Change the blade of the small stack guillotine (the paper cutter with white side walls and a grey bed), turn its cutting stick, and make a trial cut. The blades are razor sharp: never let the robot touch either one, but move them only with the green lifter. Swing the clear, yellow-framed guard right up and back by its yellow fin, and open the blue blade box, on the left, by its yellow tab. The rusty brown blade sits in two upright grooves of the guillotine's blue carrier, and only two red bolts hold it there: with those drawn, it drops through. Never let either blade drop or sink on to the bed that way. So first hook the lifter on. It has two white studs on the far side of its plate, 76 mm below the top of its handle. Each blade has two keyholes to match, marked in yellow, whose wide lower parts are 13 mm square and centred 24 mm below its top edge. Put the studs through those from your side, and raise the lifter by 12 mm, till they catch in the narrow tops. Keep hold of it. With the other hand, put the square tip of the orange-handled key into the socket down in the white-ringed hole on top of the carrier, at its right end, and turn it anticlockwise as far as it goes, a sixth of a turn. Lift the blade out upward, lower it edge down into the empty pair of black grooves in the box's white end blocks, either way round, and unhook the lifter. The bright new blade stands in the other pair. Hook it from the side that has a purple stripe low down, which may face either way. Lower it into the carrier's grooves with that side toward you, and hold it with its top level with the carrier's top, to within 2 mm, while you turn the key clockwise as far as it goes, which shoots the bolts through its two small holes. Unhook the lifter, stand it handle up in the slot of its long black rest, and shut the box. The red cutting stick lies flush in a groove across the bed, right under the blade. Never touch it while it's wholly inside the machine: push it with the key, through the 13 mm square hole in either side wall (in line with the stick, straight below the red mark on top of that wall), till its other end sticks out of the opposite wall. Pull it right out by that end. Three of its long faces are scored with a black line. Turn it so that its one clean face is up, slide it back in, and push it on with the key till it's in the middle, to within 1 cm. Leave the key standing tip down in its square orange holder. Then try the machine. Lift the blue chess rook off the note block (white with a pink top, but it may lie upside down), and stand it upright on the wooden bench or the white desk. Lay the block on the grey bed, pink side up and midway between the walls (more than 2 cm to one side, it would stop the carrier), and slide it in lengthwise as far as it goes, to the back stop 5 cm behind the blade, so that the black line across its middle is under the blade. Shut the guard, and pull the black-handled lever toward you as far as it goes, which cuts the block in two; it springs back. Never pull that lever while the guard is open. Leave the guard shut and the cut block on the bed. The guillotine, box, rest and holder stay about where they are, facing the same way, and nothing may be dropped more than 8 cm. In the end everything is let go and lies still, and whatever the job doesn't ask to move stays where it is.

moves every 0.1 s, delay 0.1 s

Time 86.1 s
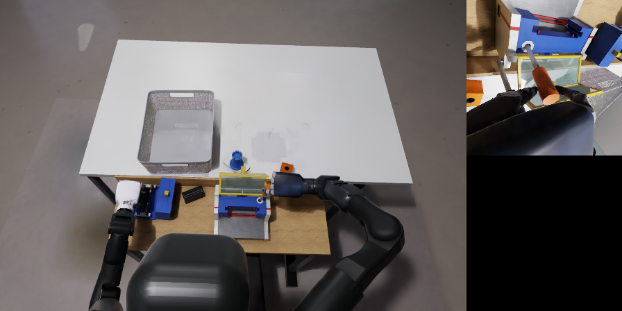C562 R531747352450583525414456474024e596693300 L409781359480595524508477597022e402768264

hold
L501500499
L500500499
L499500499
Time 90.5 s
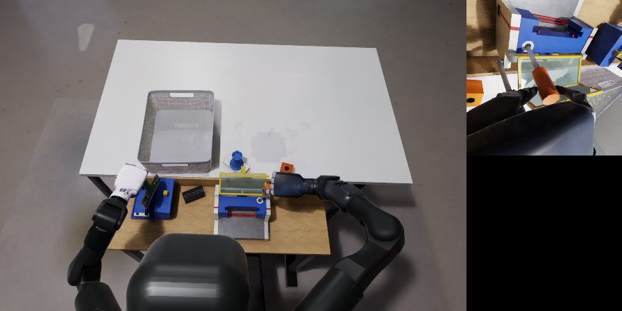C562 R531747352450583525414456474024e596693300 L425744355488595528537478590022e388751284

L523490498502512501490
L526491499502512501490e493486510
L531494498501514501490e493483512
L526495498501512501490
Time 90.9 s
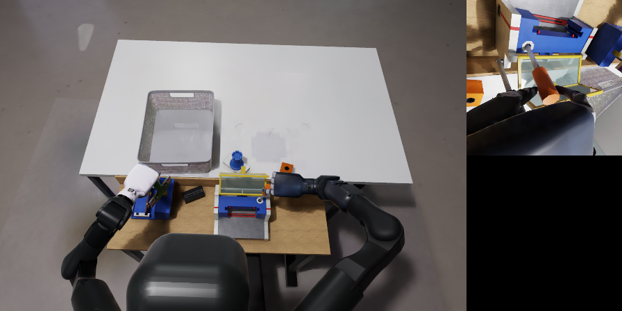C562 R531747352450583525414456474024e596693300 L438741353494595531555478580022e386746288

L526496499501512501490
L531497499500514500490
L529497500500512500490e500487513
L530498500501512500490e500486514
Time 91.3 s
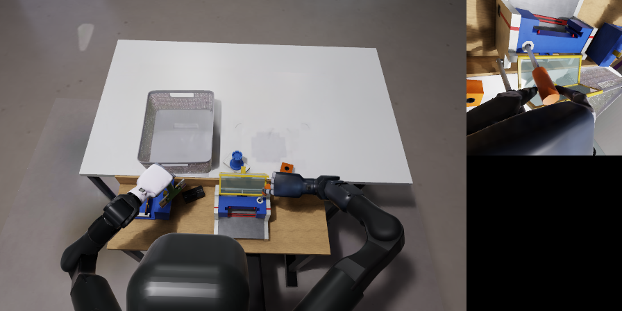C562 R531747352450583525414456474024e596693300 L450740351500595532569477569022e387743293

L532498499501513501490
L528498500501512500490
L531497500500512500490
L535498499500513500490
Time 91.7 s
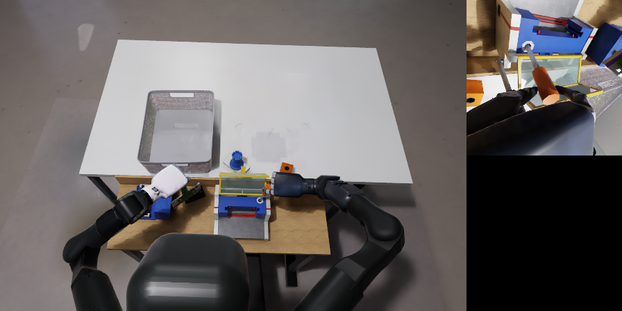C562 R531747352450583525414456474024e596693300 L459740350504595532578477558022e389740298

L533497499501513499490
L534497499500513499490e513490517
L535498499500513500490e514487519
L533497500501512500490
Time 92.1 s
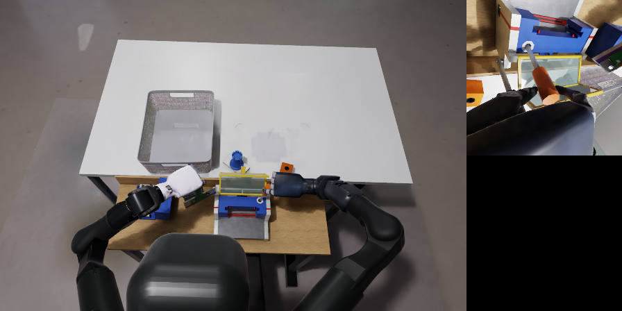C562 R531747352450583525414456474024e596693300 L472740349510595530587477543022e394738303

L535497499501513500490
L537497499500514500490
L536497499500513500490e517483520
L537496499500513499490e516479520
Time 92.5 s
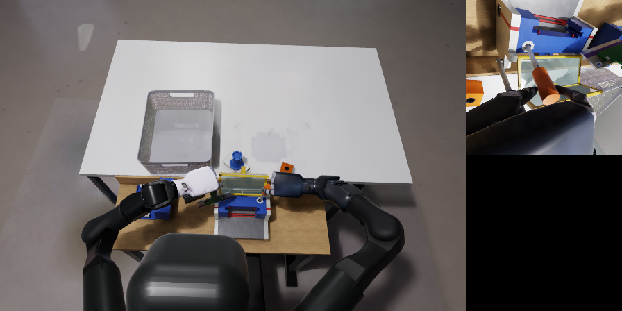C562 R531747352450583525414456474024e596693300 L486740347515595528594477526022e402735310

L536497500501513500490
L534497500501512501490
L534498499500512500490e521479518
L532498499500511500490e518476517
